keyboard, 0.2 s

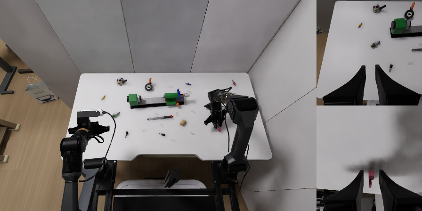R 353 993 377, 25 87 -43, 88 -1 48, 25. L -284 754 294, -3 77 64, 100 0 5, 16. Camera 1012, 0 89 46, 100 0 0

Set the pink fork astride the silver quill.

R> x25
